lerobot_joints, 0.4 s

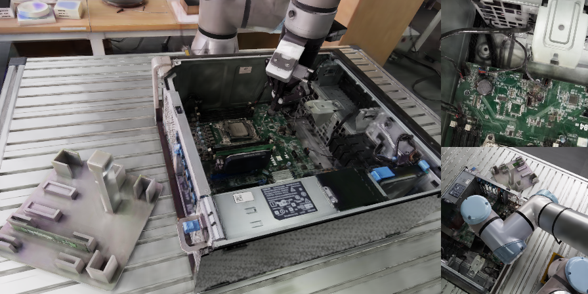R joints 72 -102 136 -122 -89 61, 355 24 121, -2 0 -100, 98 19 -2, 0. Camera 760 -284 489, -62 30 -73, 30 95 13
{"j1.pos": 71.6, "j2.pos": -101.9, "j3.pos": 135.7, "j4.pos": -122.3, "j5.pos": -89.1, "j6.pos": 61.0, "grip.pos": 0}

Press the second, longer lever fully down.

{"j1.pos": 70.8, "j2.pos": -100.2, "j3.pos": 134.3, "j4.pos": -123.9, "j5.pos": -88.8, "j6.pos": 71.7, "grip.pos": 0}
